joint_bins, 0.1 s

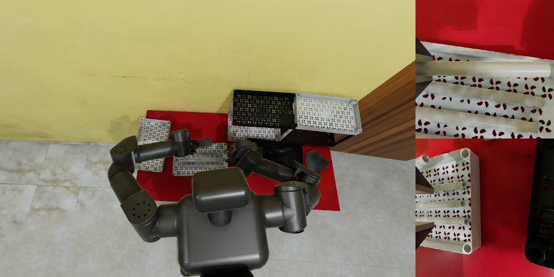R joints -17 -39 54 -132 -151 -71 -69, 287 -91 134, 3 36 -93, -100 9 1, 34. L joints -65 36 -99 -108 36 66 -13, 370 98 65, 15 -11 -98, -99 -5 -14, 17. Camera 25 26 1290, 31 -2 -95, -9 -100 -1

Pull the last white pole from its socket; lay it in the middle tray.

129 127 128 126 128 128 128 81 126 125 126 131 128 128 125 0
